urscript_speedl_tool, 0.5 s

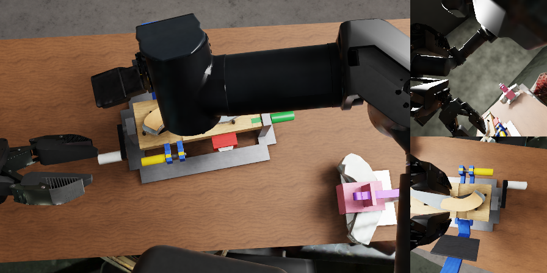R -37 898 237, 1 100 -4, -26 4 96, 37. L -156 679 98, 100 0 6, -4 71 71, 50. Camera 1266, 0 98 20, 100 0 0

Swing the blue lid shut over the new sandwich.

speedl(in_tool([0.001, -0.008, -0.136, 0.00, -0.01, 0.00]), a=5) # right
rq_move(104) # right
speedl(in_tool([0.000, 0.000, 0.000, 0.00, 0.00, 0.00]), a=5) # left
rq_move(102) # left
